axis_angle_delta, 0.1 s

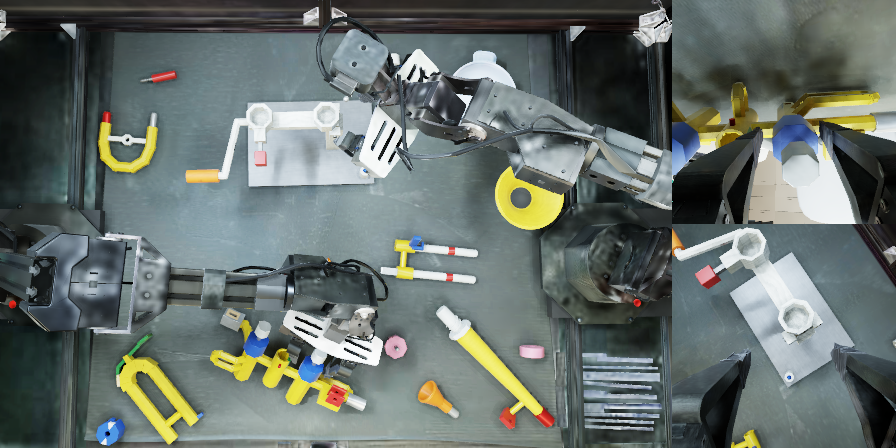R 190 -39 225, 21 54 -81, 88 -48 -9, 62. L -160 20 62, -52 30 -80, -41 -91 -7, 45. Camera 1 -5 857, 8 -2 -100, 0 -100 2

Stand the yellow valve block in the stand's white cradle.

right position: 0.0 0.0 0.0; rotation: 0.04 0.08 -1.00 0.1
left position: -0.5 0.2 0.4; rotation: -0.54 0.06 -0.84 1.0; gripper: 0.0
